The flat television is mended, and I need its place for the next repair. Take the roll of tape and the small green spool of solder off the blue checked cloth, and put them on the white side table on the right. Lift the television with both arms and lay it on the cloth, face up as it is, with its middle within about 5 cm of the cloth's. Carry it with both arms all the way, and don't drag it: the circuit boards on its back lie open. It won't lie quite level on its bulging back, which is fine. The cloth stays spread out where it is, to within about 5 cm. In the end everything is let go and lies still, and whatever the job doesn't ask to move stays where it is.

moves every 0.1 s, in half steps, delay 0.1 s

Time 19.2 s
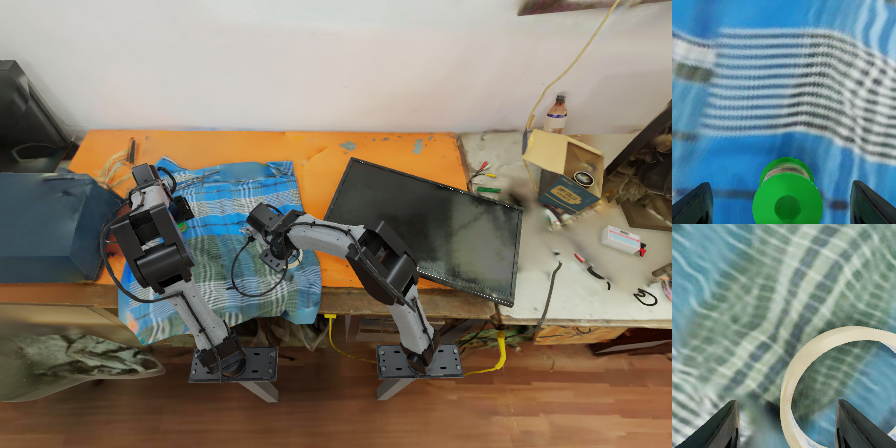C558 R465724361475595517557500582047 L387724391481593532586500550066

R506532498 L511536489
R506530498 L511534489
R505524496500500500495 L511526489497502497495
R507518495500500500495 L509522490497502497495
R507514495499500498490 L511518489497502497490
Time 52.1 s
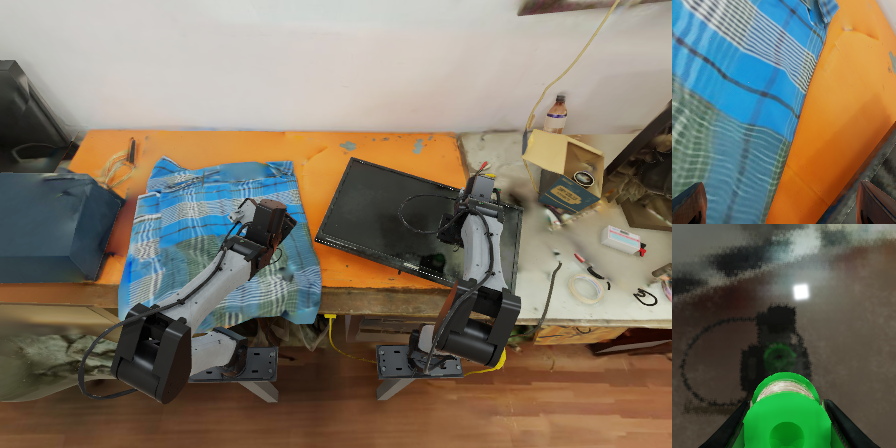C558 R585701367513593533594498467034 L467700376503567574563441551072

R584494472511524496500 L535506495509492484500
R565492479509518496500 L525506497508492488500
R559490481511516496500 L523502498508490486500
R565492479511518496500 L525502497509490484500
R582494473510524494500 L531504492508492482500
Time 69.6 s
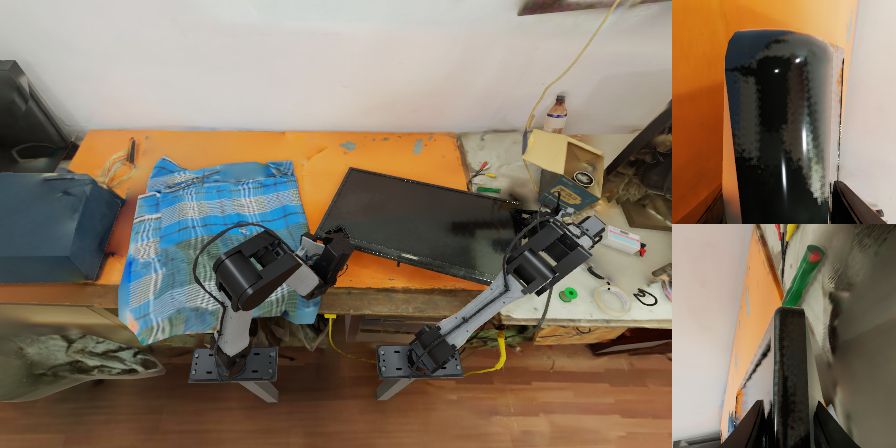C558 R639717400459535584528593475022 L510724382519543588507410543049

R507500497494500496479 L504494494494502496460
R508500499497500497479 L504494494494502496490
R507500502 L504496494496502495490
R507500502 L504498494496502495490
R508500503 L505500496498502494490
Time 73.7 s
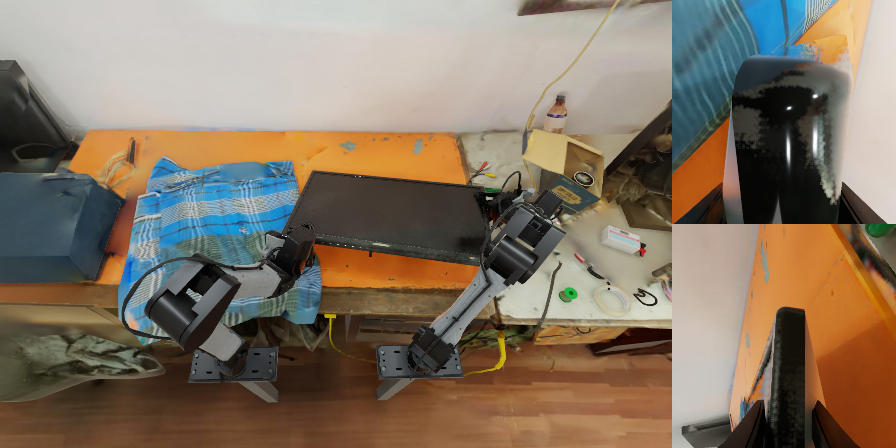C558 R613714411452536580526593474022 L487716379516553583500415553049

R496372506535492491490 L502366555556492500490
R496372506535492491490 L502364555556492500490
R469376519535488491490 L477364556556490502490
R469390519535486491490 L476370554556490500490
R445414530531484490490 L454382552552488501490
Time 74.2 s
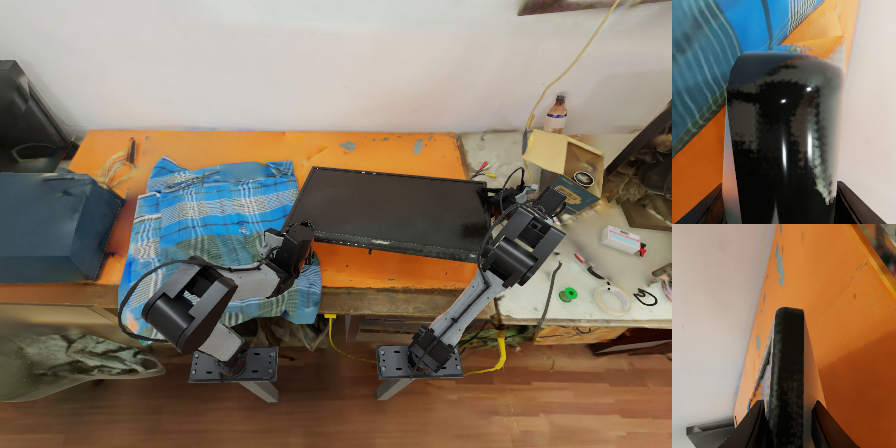C558 R612707412452533581526594477022 L486712380516549586500413550049

R428440534527484492490 L434398547548486503490
R409456537525482493490 L418408542545484506490
R426456531522484491490 L433410539545486504490
R431448531524486489490 L438406539546486502490
R429440534526488490490 L440400540548490501490
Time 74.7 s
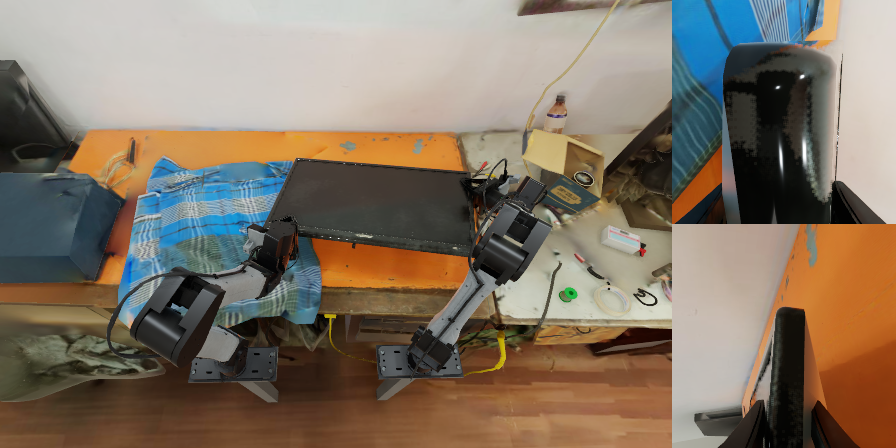C558 R599705418447529580525595482022 L474710382510546588501411546049

R421440535528488489490 L433398539549492500490
R441440531525490488490 L446400538548492501490
R436440533527492487490 L443400537548492503490
R431440533528492489490 L441396536551492504490
R419440534528490489490 L431396533551492504490
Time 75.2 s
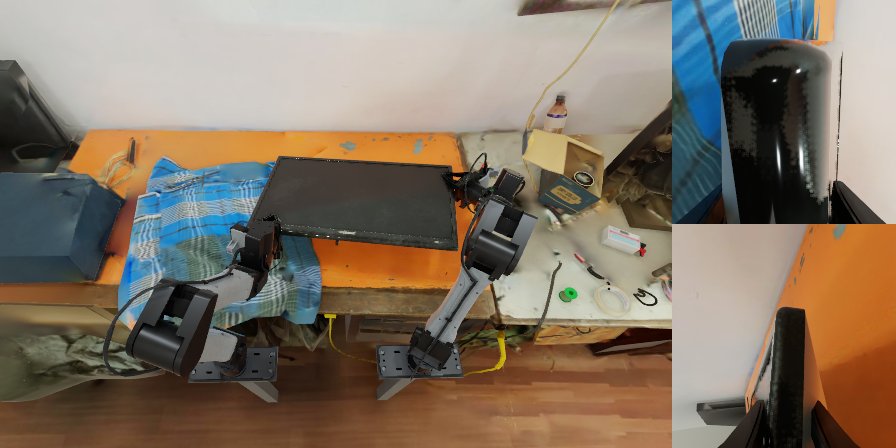C558 R586705423443527578525596485022 L462710382506545589500411545048

R439438530528492489490 L445398534549492505490
R437436531530494488490 L442394533550492507490
R432436528531494490490 L438394535552494508490
R420438531531492490490 L426396531552494508490
R438436528531494490490 L441396529550494508490
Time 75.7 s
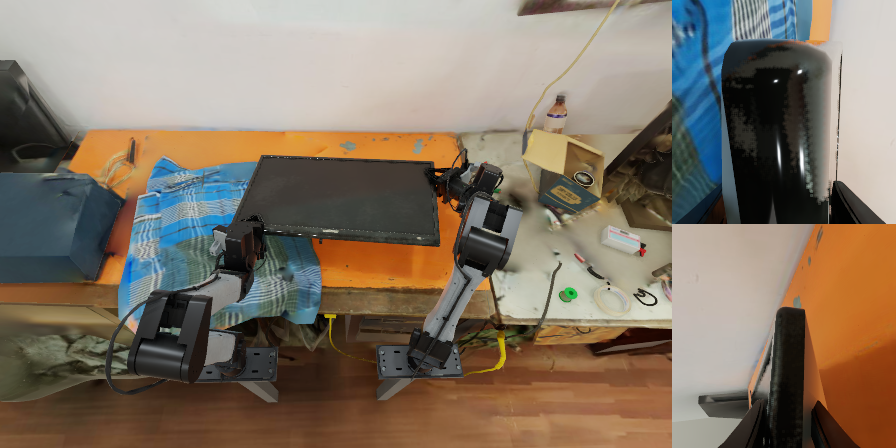C558 R573705427440526576525596487022 L450710382502544590499410544048

R435434527531494490490 L440392527551494510490
R431436527531494492490 L435392527552494512490
R418438527531494492490 L424394525550494513490
R438440524531496492490 L439396526549494515490
R434440523531496492490 L437396524550494517490
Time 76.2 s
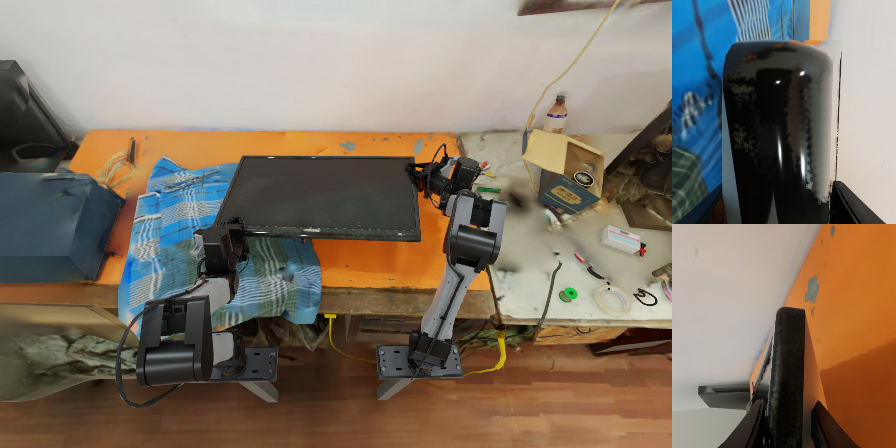C558 R558704431437525573526596490022 L438710380498542591497409542048

R430442523532496494490 L431398522548496518490
R417442523533494496490 L421398518548496518490
R436442523532496494490 L437400520548496520490
R433444521533496496490 L434402519547496521490
R429448521533496496490 L429404517545496521490
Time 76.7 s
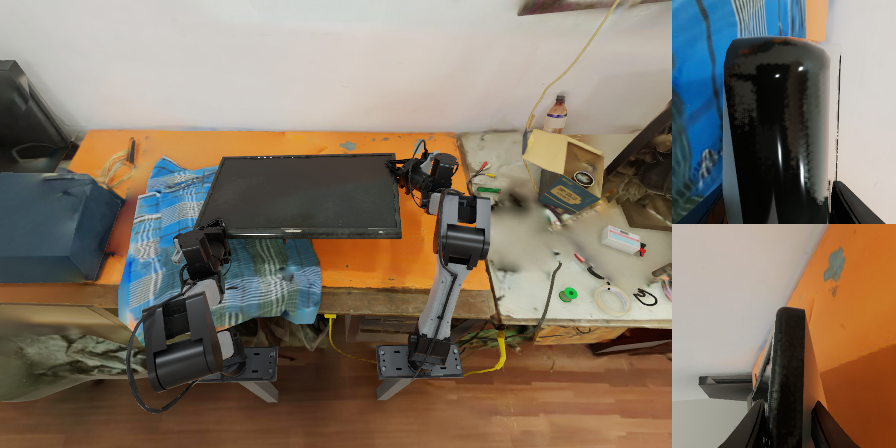C558 R545703432434524571526596492022 L426709378494541591496409541048

R416448522533496498490 L418406515544498524490
R404450522533496498490 L407410510542494525490
R403454520532496499490 L405414509540496525490
R405456521532496500490 L407414508538496526490
R405458521530496501490 L407414508537498529490
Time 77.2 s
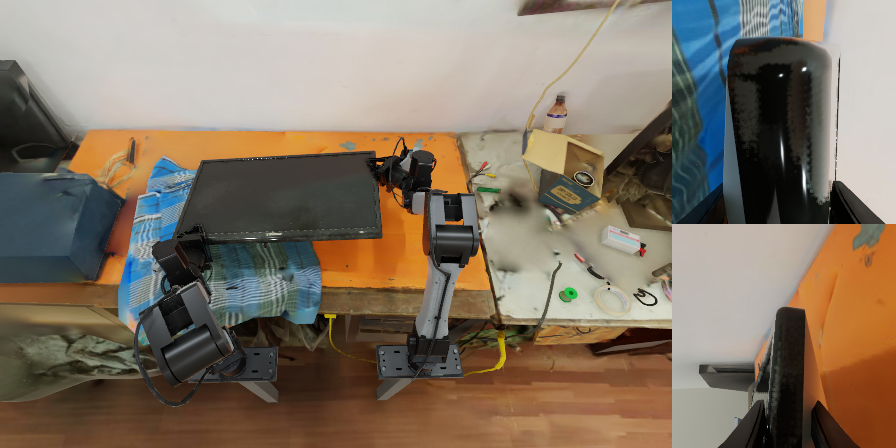C558 R528702433431523568526596495022 L412710373489539592493408538048

R404456522531496503490 L405414509535498529490
R402448523534498504490 L402410512535500529490
R398440524536498505490 L400406513536502531490
R398434524536498505490 L402406512534502532490
R398434524536496505490 L403410510531504531490
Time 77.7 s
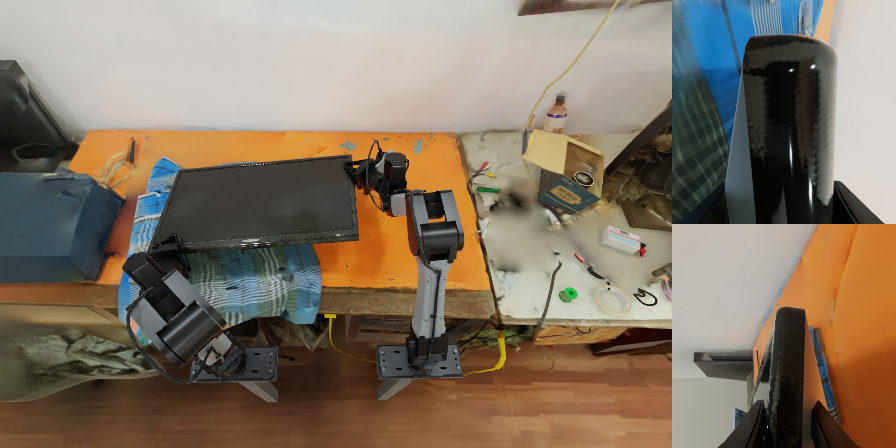C558 R511705432428524565527596494022 L397712366483539591490408538047

R398436524536496505490 L404414507529504532490
R397440522537498507490 L405422504527506530490
R396444521534498506490 L408430501524506529490
R398454520534500506490 L410444500522508530490
R401460521534500506490 L414454499522508528490
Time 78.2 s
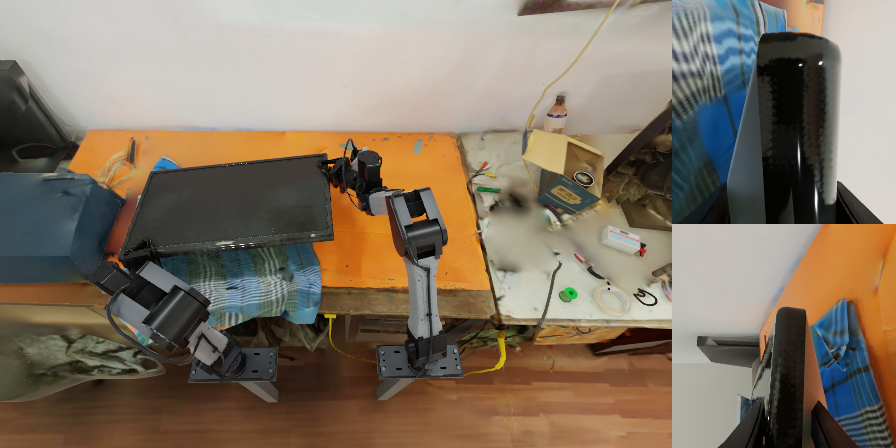C558 R492704431423522560525597497022 L381710362476536590490407534047

R417462523534502506490 L429458504521510526490
R441480525534504506490 L450476511521512526490
R463494525537506507490 L467492519522514528490
R478498528537508507490 L479498523522516528490
R485498527537508507490 L486496525522516528490
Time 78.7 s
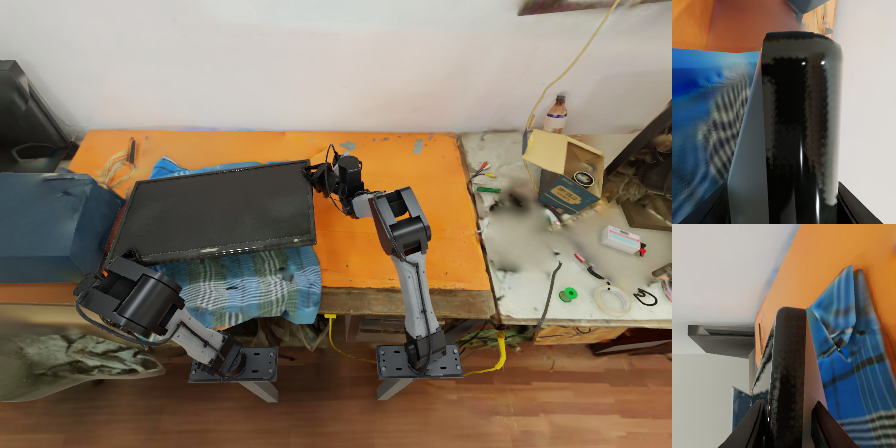C558 R481712431421523557526597496022 L371717358474536589488407534047

R488490524532508505490 L491482521520514524490
R489492521527508503490 L491476516517510521490
R491496521523510500490 L496476512514510520490
R492506518518510497490 L498482511511510517490
R493516516516510496490 L499488509509508513490
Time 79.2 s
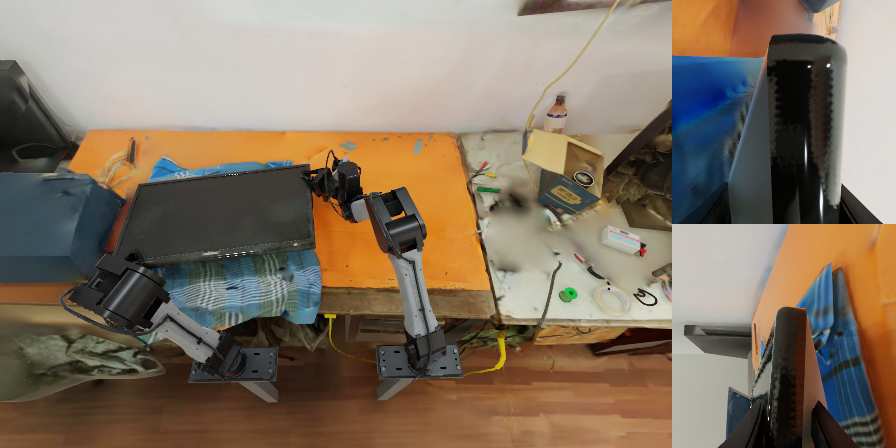C558 R480716431421522557525597498022 L370721359475534590489406533046

R495524515513510495490 L499490509509508512490
R495526515510510494490 L501492508509508512490
R495526515510510494490 L501492508509508512490
R495526515511510496490 L501492508509508512490
R495526515510510494536 L501486508509508512514
R495526515510510494536 L501480508509508512510
R497532514509510495528 L501474508509508512514
R504564509496514489500 L502478506504508511500
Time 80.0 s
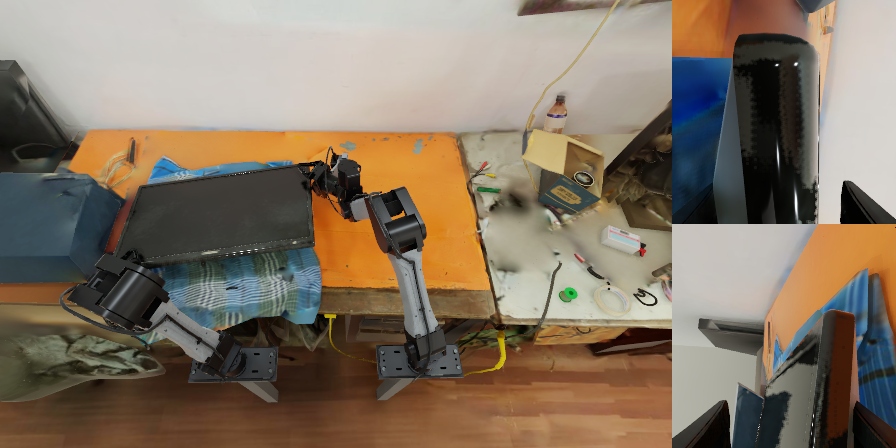C558 R479711432419515557522597506057 L370720359475533591488406531058

R506564510494516490500 L502476506503508514506
R505562509489516489500 L502476506503508514500
R509560507486514491500 L502478506503508514500
R513554506484512491500 L502480506503508514500
R514552503484508491500 L500482506504508516500
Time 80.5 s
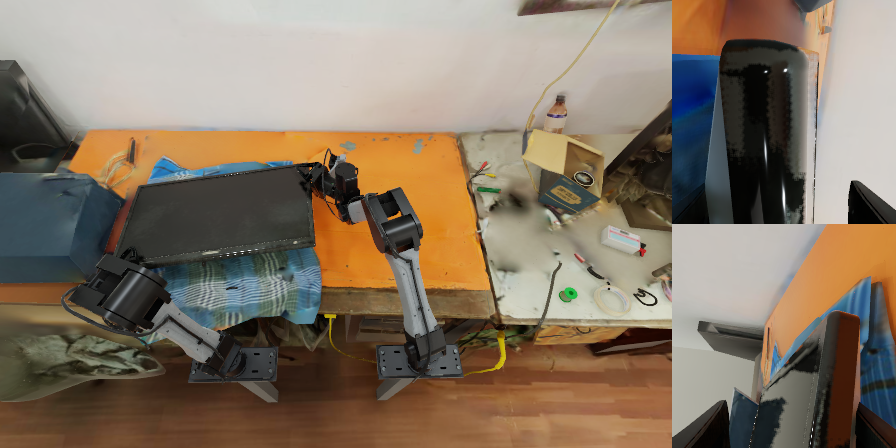C558 R478713433421513560523597510057 L370719359475533591487406530065

R511548500484506493500 L500482506504508516500
R509540496487502494500 L500482506504508516500
R506532493488500496500 L500482506502508516500
R503526492490500497500 L500482506503506514500
R502520493493498498500 L500484506503506514500
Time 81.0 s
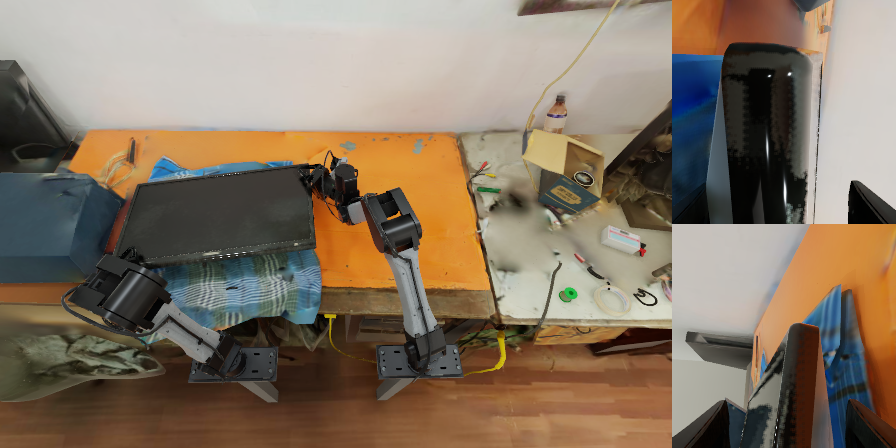C558 R479717434424517563526596505057 L370719359476532591488405530065

R500514494 L500486504502504512500
R500510494 L499486503502504510500
R500506494 L499488503503502507500
R498500494 L498490501
R497494497 L499492503
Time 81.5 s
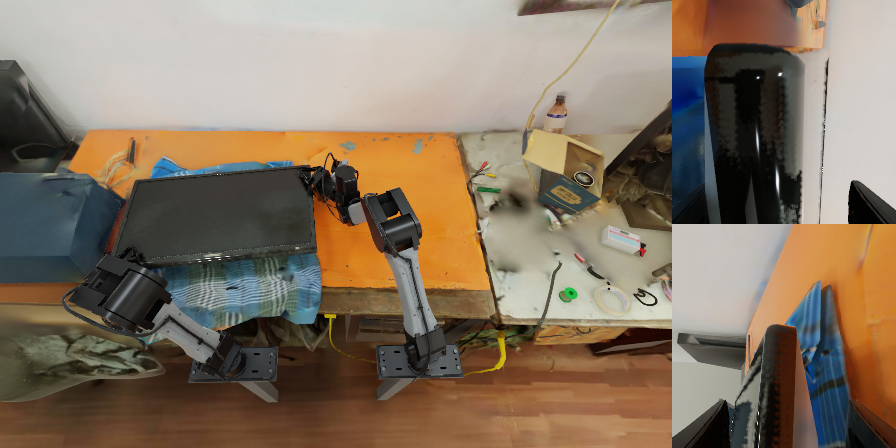C558 R480720433424521562527596502057 L370718360476531592493405530065

R495490498 L498496501
R496488500 L498496501
R496488500
R496490501
R499490503
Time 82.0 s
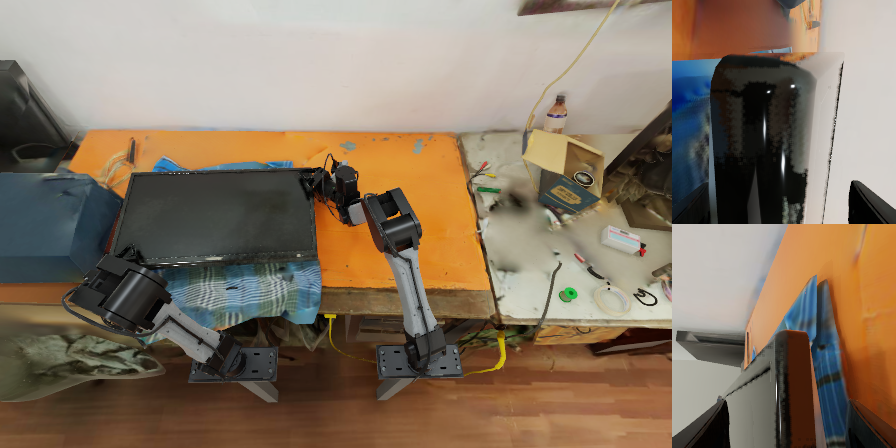C558 R480720433424521561527596501057 L370717360476529593495404529065

R500490504 L499504498
R499488503 L499508498
R500488504 L499508498
R499488503 L502506499
R515494505503502501507 L504506477496498495500
R531498507503502501507 L505506453494498496500
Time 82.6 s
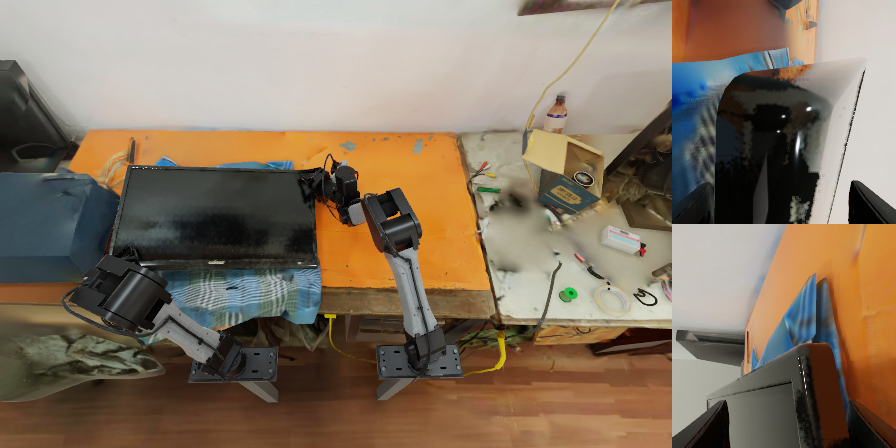C558 R479720432423521561527596501059 L370716360476529593496404528065

R555500509499502498505 L513506428493500494500
R576504509 L519510411492500495500
R578502513498504494500 L529524431490504491500
R583476515499504492500 L541534433488506485500
R580454508498502490500 L549546427482506477500
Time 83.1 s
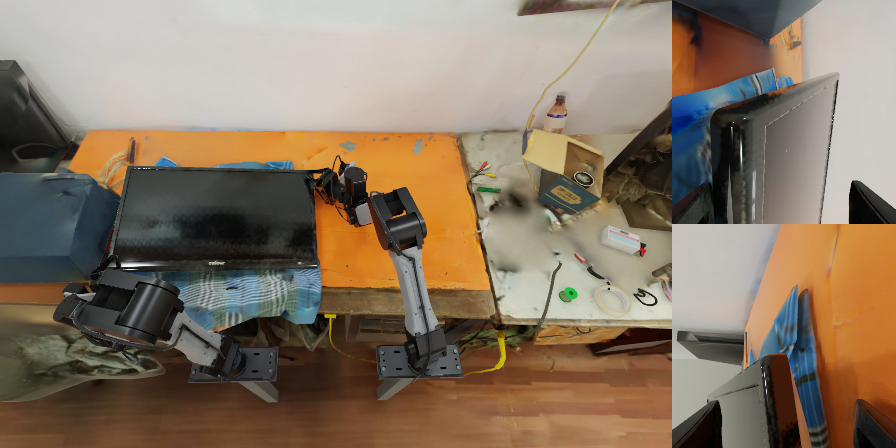C558 R487722433423521560527596500064 L367708347472525593504404527065

R569422497495500487500 L552530435480502469505
R560394494494500485500 L553514448477498464505
R549380488492500484500 L561496468475500458509
R542388482489500483500 L563490474475500452506
R535432486488500485500 L554528479477496447500
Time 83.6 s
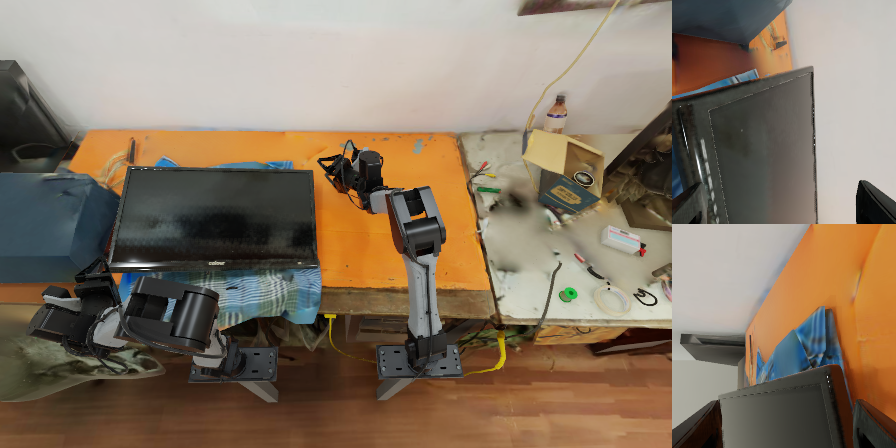C558 R496706433424526560532595499064 L369692339471526592514406531073

R531470492489502489500 L549570481481494445500
R528500496490502491500 L546604485482494443500
R525506497493504492500 L537604486484494446500
R524496501496504495500 L531596486484492453500
R525490503 L527592485485492456500
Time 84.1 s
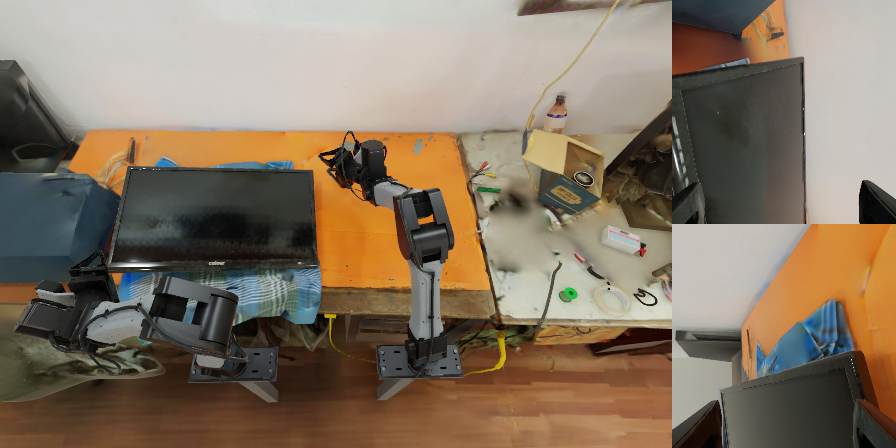C558 R497701431425532558536593494064 L372687338474530592510406534075

R523486504 L525582486487492460500
R514482503 L524566489489494466500
R504480500 L521542492493496475500
R498486501 L516522496496498484500
R498496501 L515514499498500488500
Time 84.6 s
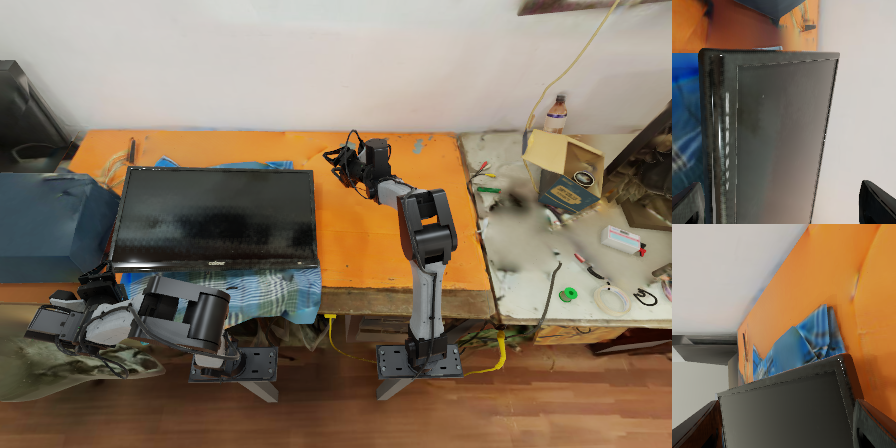C558 R500700431426534559537593493064 L374696336476539589496408539075

L511508500499500492500
L506502500
hold
hold
L498496501
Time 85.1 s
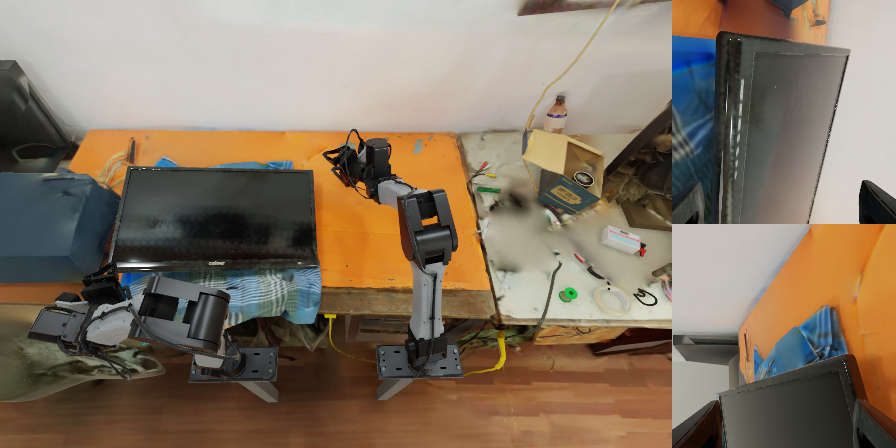C558 R500700431426533559537593494064 L376698336478541588491409540075

L498496501
L498496501
L498496501
L498496501
L498496501
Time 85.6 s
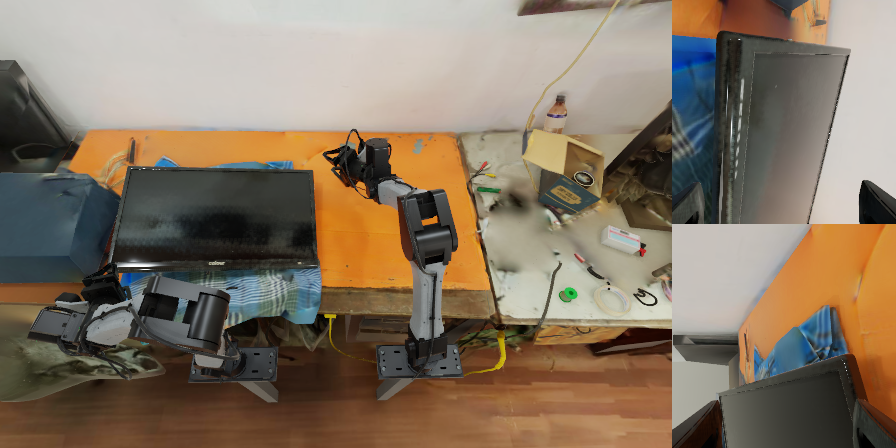C558 R500700431426533559537593494064 L376698336478541588491409540075

L498496501
L498496501
L498496501
L498496501
L498496501
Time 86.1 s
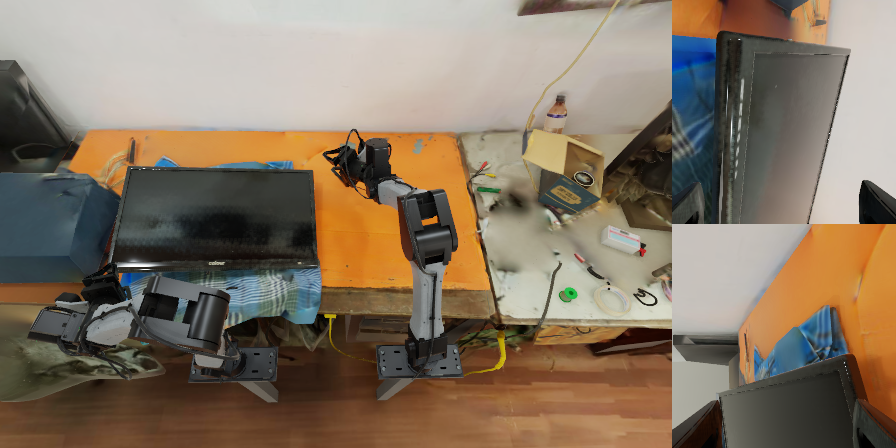C558 R500699431426533559537593494064 L376698336478541588491409540075

L498496501
L498496501
L498496501
